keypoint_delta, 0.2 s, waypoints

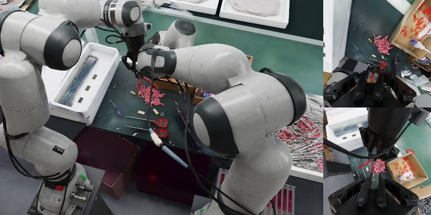R -21 927 727, -27 94 21, 60 -1 80, 23. L -94 964 765, 8 89 -45, 97 2 22, 31. Camera 1151, 0 85 52, 100 0 0

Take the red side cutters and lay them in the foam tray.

R478483482512504498510505488 L421498508454497486511499507
